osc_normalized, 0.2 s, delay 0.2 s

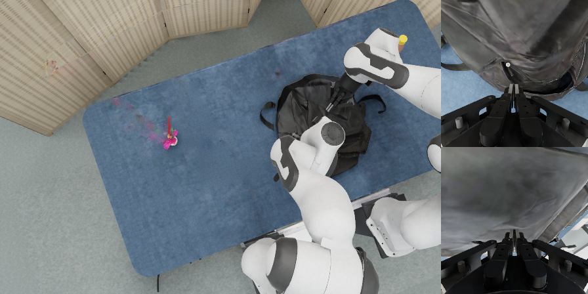R 463 -154 106, -38 48 -79, -92 -29 27, 1. L 351 15 118, 6 3 -100, -87 -49 -7, 1. Camera 248 360 1383, 15 -5 -99, -31 -95 0

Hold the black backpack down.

[0.000, 0.000, 0.000, 0.000, 0.000, 0.000, 1.00, 0.001, 0.001, 0.003, 0.000, 0.000, 0.000, 1.00]
